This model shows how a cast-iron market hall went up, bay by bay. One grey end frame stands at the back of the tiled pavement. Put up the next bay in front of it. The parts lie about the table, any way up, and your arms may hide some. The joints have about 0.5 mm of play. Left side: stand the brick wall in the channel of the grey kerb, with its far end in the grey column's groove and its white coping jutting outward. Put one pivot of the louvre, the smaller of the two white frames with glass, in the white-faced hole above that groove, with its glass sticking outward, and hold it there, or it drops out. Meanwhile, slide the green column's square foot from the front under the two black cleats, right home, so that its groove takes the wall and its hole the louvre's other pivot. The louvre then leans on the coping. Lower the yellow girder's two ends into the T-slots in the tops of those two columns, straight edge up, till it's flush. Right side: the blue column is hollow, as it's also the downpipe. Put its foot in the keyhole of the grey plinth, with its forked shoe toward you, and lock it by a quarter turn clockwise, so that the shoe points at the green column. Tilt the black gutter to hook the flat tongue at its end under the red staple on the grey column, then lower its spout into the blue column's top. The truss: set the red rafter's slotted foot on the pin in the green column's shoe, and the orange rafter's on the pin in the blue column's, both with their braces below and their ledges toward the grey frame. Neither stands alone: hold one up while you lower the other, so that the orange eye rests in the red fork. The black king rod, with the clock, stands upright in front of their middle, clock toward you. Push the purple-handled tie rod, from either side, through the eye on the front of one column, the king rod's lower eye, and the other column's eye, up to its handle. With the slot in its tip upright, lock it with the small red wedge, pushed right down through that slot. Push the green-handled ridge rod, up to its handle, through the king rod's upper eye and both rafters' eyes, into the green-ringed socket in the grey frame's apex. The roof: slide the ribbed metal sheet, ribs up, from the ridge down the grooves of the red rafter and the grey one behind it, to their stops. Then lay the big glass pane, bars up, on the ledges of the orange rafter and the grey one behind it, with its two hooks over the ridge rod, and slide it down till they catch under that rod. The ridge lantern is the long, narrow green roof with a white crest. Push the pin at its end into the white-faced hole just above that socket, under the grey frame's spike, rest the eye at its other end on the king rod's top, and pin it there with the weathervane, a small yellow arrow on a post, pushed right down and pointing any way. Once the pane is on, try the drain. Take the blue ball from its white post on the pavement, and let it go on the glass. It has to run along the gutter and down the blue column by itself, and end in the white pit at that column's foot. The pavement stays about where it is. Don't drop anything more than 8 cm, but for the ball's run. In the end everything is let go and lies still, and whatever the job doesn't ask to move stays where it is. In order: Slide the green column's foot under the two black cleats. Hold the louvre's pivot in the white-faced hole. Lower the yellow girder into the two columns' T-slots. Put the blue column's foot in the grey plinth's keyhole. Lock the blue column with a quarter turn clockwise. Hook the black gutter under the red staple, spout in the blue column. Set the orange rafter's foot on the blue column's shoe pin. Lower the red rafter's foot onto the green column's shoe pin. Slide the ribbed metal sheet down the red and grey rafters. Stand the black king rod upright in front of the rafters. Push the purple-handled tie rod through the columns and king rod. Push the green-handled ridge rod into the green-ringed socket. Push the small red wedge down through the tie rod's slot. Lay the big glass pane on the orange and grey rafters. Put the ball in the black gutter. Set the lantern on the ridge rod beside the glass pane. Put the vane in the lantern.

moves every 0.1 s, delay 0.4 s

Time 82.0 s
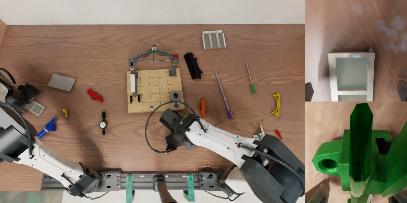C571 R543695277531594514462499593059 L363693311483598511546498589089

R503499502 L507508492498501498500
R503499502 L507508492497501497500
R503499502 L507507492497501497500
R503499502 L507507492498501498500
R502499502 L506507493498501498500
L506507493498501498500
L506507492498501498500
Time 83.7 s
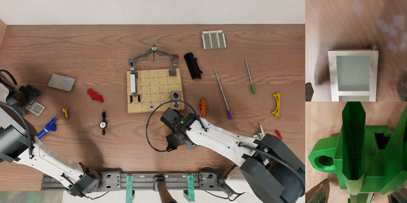C571 R543695278531594513463499593059 L364694309484598510546499589089

L503503496
L504503496
L504503497
L504503497
L504503497
L504503497
L504503497
L504503497
L503502497
L503502498
L501501499
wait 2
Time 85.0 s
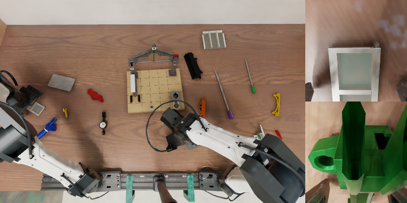C571 R543695278531594513463499593059 L365695309485598509546499589089

R499500501500500500460 L501501499500500500460
R499500501500500500460 L501501499500500500460
R499500501500500500462 L501500499500500500460
R500500500500500500478 L500500499500500500460
R500500500500500500479 L500500499500500500460
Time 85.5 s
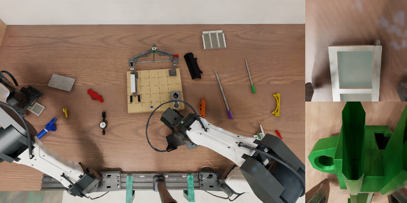C571 R543695278531594513463499593038 L365695309485598509547499589068

R500500500500500500479 L500500499500500500460
L500500499500500500460
hold
hold
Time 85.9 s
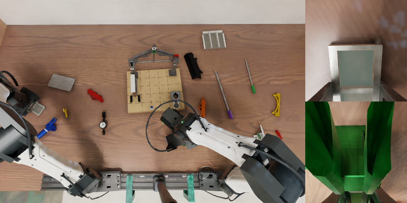C571 R543695278531594513463499593022 L365695309485599509547499588047

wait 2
R500491500 L500491499
R499482501 L500482499
R494467503500501503490 L508467502501502500490
R488454507501501508490 L515454507504504499490
R481457511501502513490 L523452516508507499490
R477466512500502516490 L528454524513510500490
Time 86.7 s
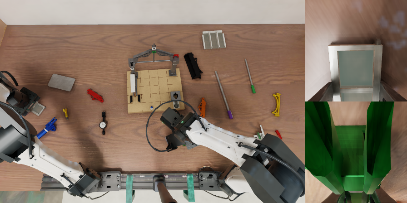C571 R544694277533594512463502593022 L366695308486599508547499588047

R477474509498501516490 L538460526514512497490
R483481503498500512490 L533473520510510496490
R482482503498500514490 L536478517509510495490
R479483504497500515490 L540479516510511494490
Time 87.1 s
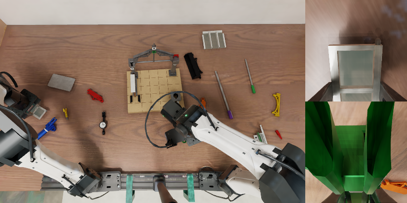C571 R540682281525596511466498594022 L372687305491599506550499587047

R476481507497501518490 L547476516511512493490
R479484504498500515490 L537475516511510495490
R479487503497500515490 L538476516510510494490
R476488505497500516490 L542477515510511493490
